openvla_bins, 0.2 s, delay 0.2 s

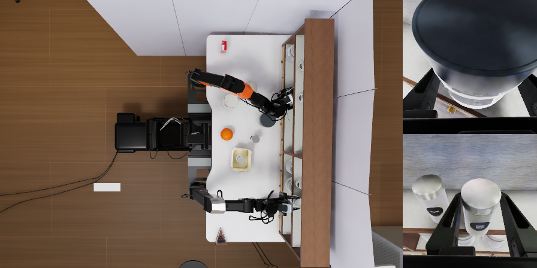R 454 326 1636, 98 0 21, -1 100 2, 43. L 503 -207 1879, 85 -40 36, 41 91 3, 85. Camera 2001, 1 3 -100

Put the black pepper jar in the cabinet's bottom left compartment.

133 128 128 128 128 128 78 130 128 129 128 128 128 194
